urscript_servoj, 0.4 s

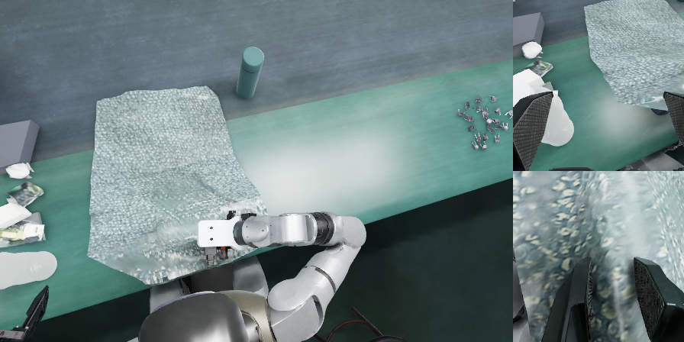R joints -41 -60 18 -54 88 73 -1, 164 -27 135, 15 66 -73, 97 -22 0, 27. L joints 35 63 100 -36 -58 85 -64, 160 279 257, 75 -32 -58, -36 -93 6, 82. Camera 144 -33 847, 18 -20 -96, -27 -95 14
servoj([-0.7211, -1.0493, 0.3130, -0.9353, 1.5352, 1.2812, -0.0253]) # right
rq_move(172) # right
servoj([0.6135, 1.0972, 1.7425, -0.6268, -1.0120, 1.4894, -1.1223]) # left
rq_move(0) # left

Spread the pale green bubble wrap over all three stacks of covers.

servoj([-0.7070, -1.1605, 0.5068, -1.0372, 1.3998, 1.0873, -0.1133]) # right
rq_move(233) # right
